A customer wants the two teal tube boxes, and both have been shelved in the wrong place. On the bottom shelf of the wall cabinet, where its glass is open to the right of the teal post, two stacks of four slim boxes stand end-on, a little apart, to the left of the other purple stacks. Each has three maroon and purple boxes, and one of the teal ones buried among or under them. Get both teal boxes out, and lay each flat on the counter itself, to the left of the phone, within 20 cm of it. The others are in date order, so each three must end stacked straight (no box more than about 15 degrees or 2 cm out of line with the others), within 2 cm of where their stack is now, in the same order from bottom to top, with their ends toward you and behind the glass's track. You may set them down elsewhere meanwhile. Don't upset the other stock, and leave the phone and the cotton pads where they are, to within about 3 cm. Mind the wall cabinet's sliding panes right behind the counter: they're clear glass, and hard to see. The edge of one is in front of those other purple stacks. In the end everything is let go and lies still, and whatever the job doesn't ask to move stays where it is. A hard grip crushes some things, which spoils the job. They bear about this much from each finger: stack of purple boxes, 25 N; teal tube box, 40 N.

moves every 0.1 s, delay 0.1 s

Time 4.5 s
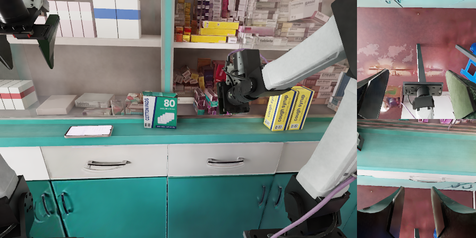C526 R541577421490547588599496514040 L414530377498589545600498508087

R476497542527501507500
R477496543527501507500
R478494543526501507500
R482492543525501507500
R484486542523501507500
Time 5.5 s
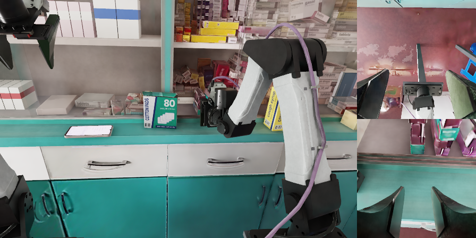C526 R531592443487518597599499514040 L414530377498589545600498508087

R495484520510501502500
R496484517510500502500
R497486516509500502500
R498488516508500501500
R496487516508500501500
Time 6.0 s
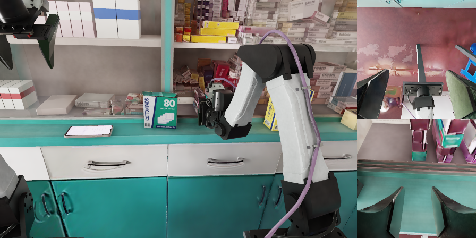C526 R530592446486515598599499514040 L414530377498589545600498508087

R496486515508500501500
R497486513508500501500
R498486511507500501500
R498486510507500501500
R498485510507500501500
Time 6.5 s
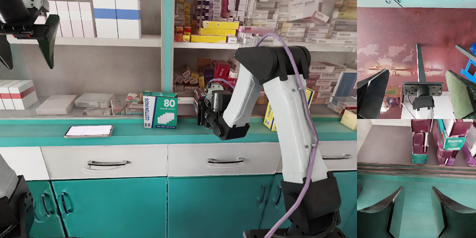C526 R530593448486514598599499514040 L414530377498589545600498508087

R499486510507501501500
R498486510506501501500
R499488508505500501500
R499491504504500501500
R500497501
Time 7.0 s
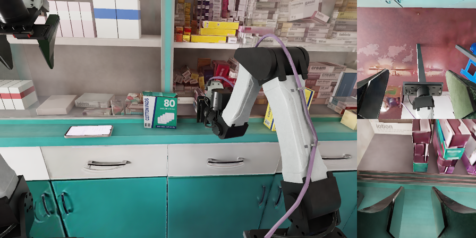C526 R529589450486508599599499514040 L414530377498589545600498508087

hold
hold
hold
hold
R500502506497500500500
R500503512495500499500
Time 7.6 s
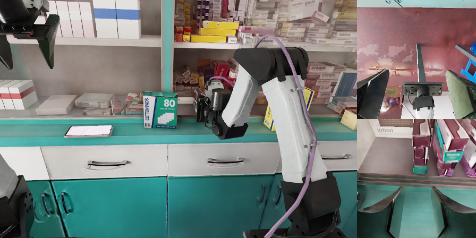C526 R529589450486507599599499514040 L414530377498589545600498508087

R500507525490501499500
R502516531484501498500
R502522523484501498500
R501531517484500498500
R498536512485499498500
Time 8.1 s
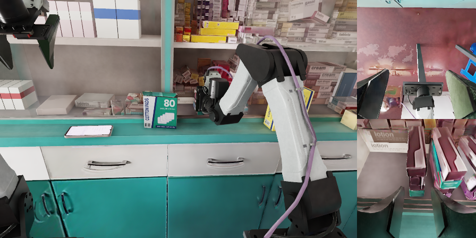C526 R529585463489511599599499511040 L414530377498589545600498508087

R497534512488498499500
R497526511491498500500
R498520509493498501500
R497516508494498501500
R497514504494498501500
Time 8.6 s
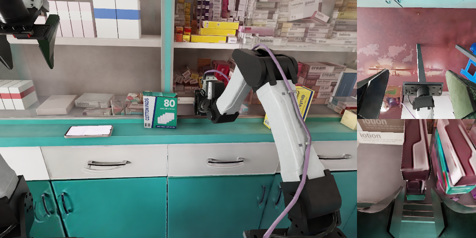C526 R529592468489517598599498512040 L414530377498589545600498508087

R497514503494499501500
R498515503495499501500
R498514503495499501500
R498515502495499501500
R499513501495499501500
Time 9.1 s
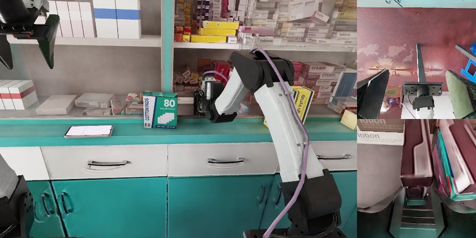C526 R528594470489518598599498512040 L414530377498589545600498508087

R499512501496499501500
R499512500496499501500
R499512500496499501500
R499510500496499501500
R499508500496499501500
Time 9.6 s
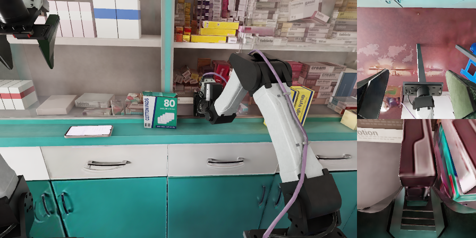C526 R528596471489518598599498512040 L414530377498589545600498508087

R499507499496499501500
R499508499496499501500
R500509499496499501500
R499508499496499501500
R499506499497499501500
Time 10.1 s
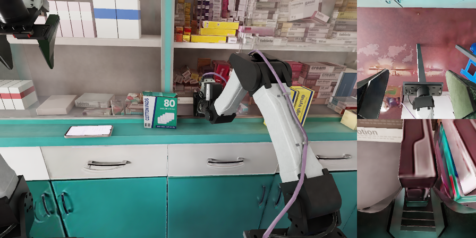C526 R528596471489520597599498512040 L414530377498589545600498508087

R499505498
R499502499
hold
hold
hold
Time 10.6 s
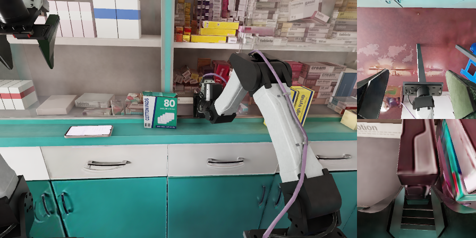C526 R528598471488522597599499513040 L414530377498589545600498508087

hold
R500500500500500500494
R500500500500500500494
R500500500500500500488
R501500500500500500488
R500500500500500500488
R500500500500500500488
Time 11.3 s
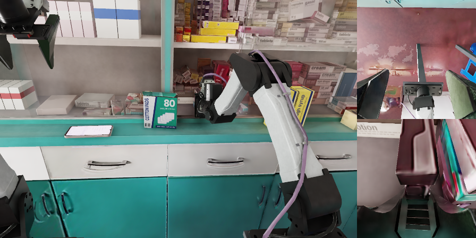C526 R528598471488522597599499513028 L414530377498589545600498508087

R500500500500500500494
R500500500500500500494
R500496500500500500494
R500492500500500500504
R500480500
R500469500
R500461500
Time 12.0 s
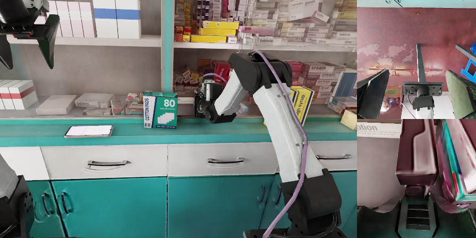C526 R528597471488523597599499513027 L414530377498589545600498508087

R500454500
R500455501503500501500
R499455503505500501500
R499457505507500502500
R498457505508500502500
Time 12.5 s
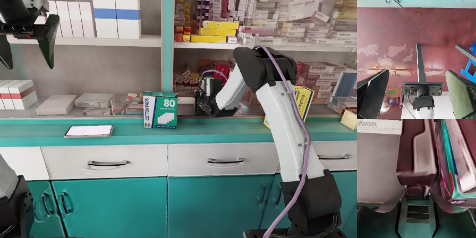C526 R528596469488529595599498513027 L414530377498589545600498508087

R498457506508500502500
R498457506508500502500
R499457506508500502500
R498459506509500502500
R498464506508500502500
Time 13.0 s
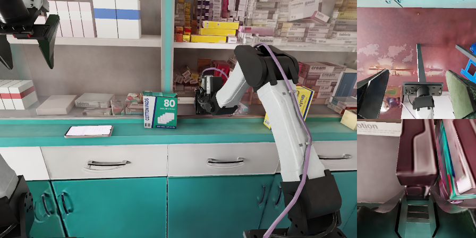C526 R528591469488527595599498513027 L414530377498589545600498508087

R499477505506500502500
R499490503504500501500
hold
hold
R500502500
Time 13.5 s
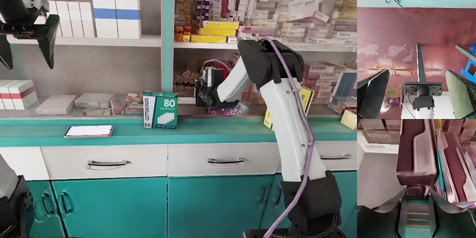C526 R528585471488522597599499513027 L414530377498589545600498508087

R500504499
R500505499
R500507498
R500508498
R501508498
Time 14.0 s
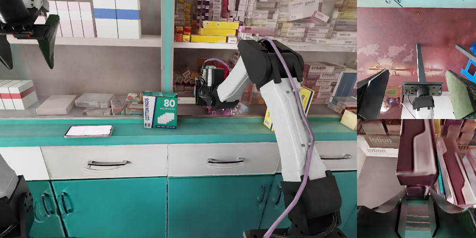C526 R527583471487520597599500513027 L414530377498589545600498508087

R501508498
R501508498
R501508498
R501508498
R501508498
R501507498
R500506499
R500505500
R500504500
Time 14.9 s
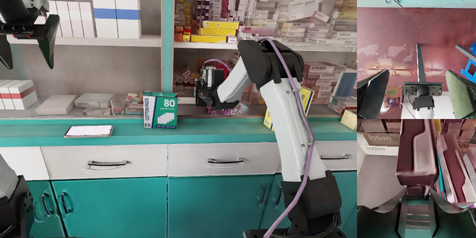C526 R528584471487521597599499513027 L414530377498589545600498508087

R500504500
R499504496
R498504492499501500500
R495503481499503500500
R491497473500505500500
R487487465502508501500
R482471463506509502500
R481458464510510503500
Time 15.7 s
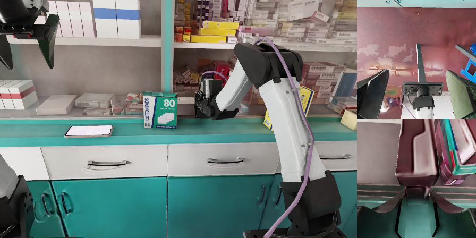C526 R526595458491530595599497510028 L414530377498589545600498508087

R485460464510511503500
R490465464509513503500
R492469463508513503500
R492470462508514504500
R491470461507514504500
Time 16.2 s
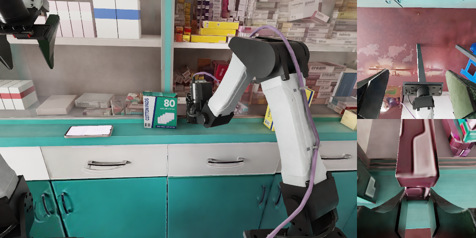C526 R519592442499528596600495502027 L414530377498589545600498508087

R493480465507513504500
R495491469507513504500
R501504481506511503500
R504510490505509503500
R505510497504507503500
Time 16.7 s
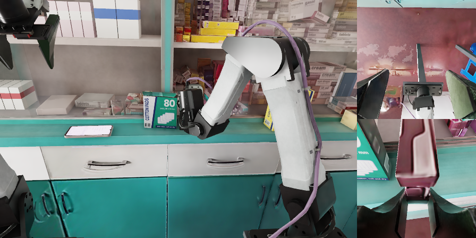C526 R515592431506523597600497494027 L414530377498589545600498508087

R505515497502506501500
R503513498502505501500
R502509498502504501500
R501508498502504501500
R501506498502503501500
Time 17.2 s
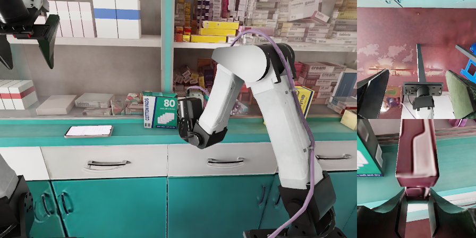C526 R516598431508522597600497492028 L414530377498589545600498508087

R501506498501503501500
R501507497501503500500
R501507497501503500500
R501507497501503500500
R501507497500503500500
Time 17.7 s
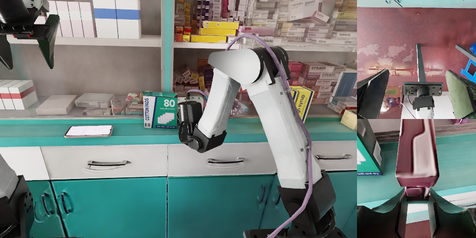C526 R516601431508521597600498492028 L414530377498589545600498508087

R501504497500503500500
R501504497500503500500
R501503497501503500500
R501503497501503500500
R501502497500503500500
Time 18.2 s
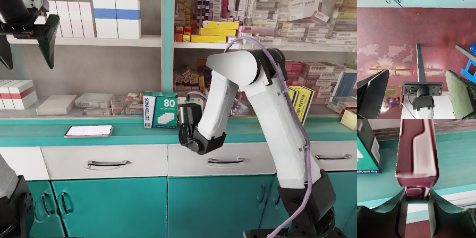C526 R516602431508521597600498492028 L414530377498589545600498508087

R501501497500503500500
R501501497500503500500
R501501497500503500500
R501501497
R500501498
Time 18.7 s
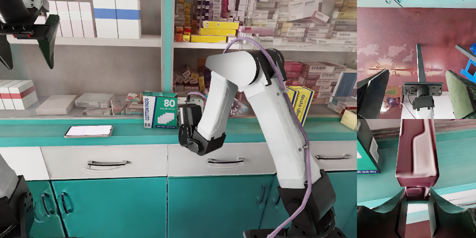C526 R516602431510521597599499490028 L414530377498589545600498508087

R500502498
R501502499
R500502499
hold
R500502500
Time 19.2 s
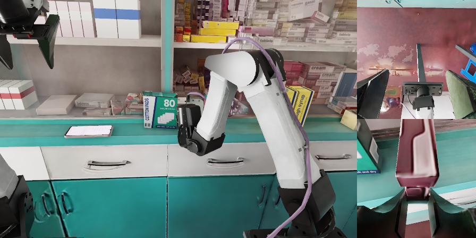C526 R516602430511521597599499489028 L414530377498589545600498508087

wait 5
R500501500500500499514
R500501500500500499513
R500501500500500499510
hold
hold
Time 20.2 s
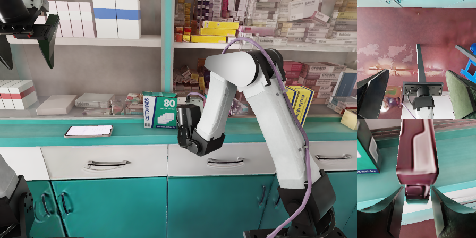C526 R516602430511521597599499489040 L414530377498589545600498508087

hold
R499494499502500500500
R499488497503500499500
R499483496504500499500
R501480495505500499500
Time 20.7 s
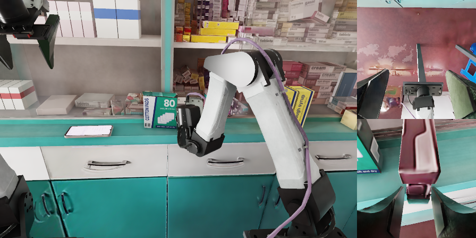C526 R515602430511519597599498489040 L414530377498589545600498508087

R503480496505500499500
R502478498505500500500
R501478500505500501500
R500478500505500501500
R501480499504500501500
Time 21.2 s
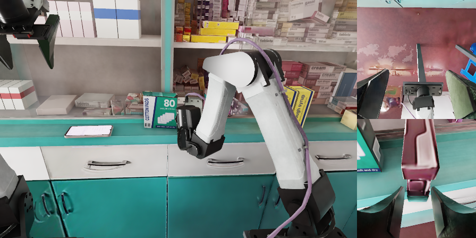C526 R516600429512517598599497489040 L414530377498589545600498508087

R501481499503500501500
R501482499503500501500
R501483499503500502500
R500486500
R500493500
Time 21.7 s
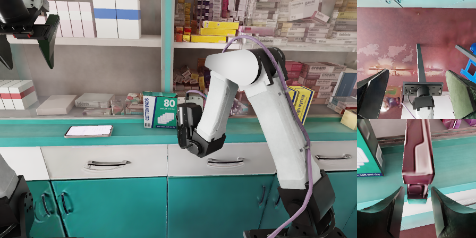C526 R516596429511514598599498489040 L414530377498589545600498508087

hold
hold
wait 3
R500500500500500500494
R500500500500500500494
R500500500500500500488
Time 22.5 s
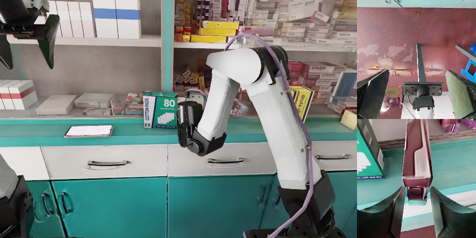C526 R516596429511514598599498489035 L414530377498589545600498508087

R500500500500500500488
R500500500500500500488
R500500500500500500488
R500500500500500500494
R500500500500500500494
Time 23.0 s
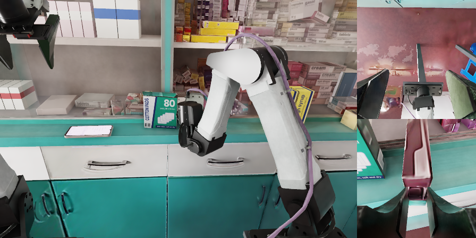C526 R516596429511514598599498489025 L414530377498589545600498508087

R500496500500500500494
R500492500500500500504
R500484500
R499477501
R499480500
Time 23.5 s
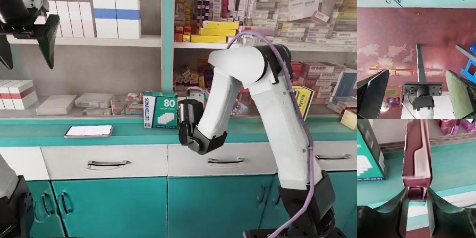C526 R516592429511513598599499489025 L414530377498589545600498508087

R500489500
R500499500498500498500
R500503499497500498500
R500502500
hold
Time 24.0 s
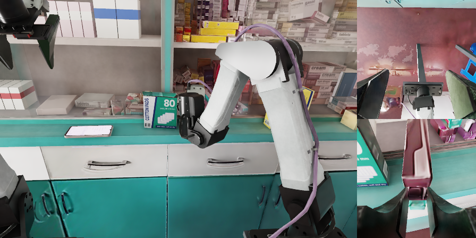C526 R516589429511514598599499489026 L414530377498589545600498508087

hold
R499498501
R499498501
R498497501
R498498502
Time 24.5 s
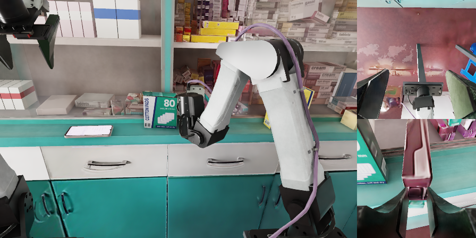C526 R516589429512515598599498489026 L414530377498589545600498508087

R498498502
R498497502
R498497502
R498497502
R498497502
R499497502
R499499501
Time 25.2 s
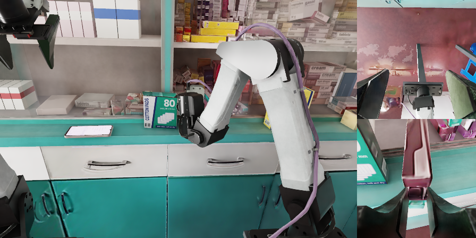C526 R516589429512515598599498489026 L414530377498589545600498508087

hold
hold
R501499504501499500500 L505503502501500500471
R502498508501498500500 L509507505503501500471
R506497518500495500500 L519515510506501500482
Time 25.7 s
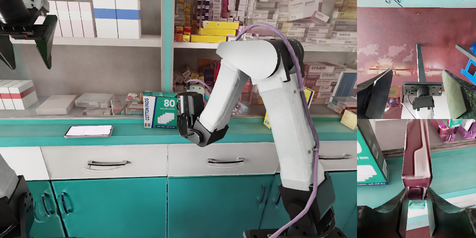C526 R516589429511514598599498489026 L415532378499590544600498507059

R509496528500493500500 L526517514510501501500
R516499537500491499500 L530515519514500502500
R517503541499489498500 L529513524516499502500
R515510540498486497500 L527513527517498501500
R512518540496484496500 L526514529517497501500
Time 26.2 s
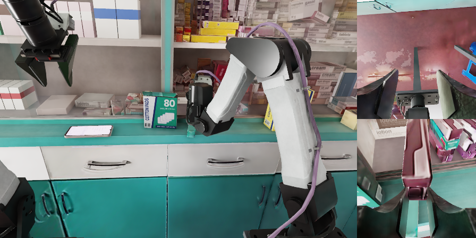C526 R523581445505509599600503495026 L430544381503586551600498499058

R511525539494483495500 L527514529518497501500
R509527538494483495500 L528512530519497500500
R506525539495485496500 L528510530519496500500
R502525540495487497500 L528509531519496499500
R499527537495490497500 L528509531520496499500
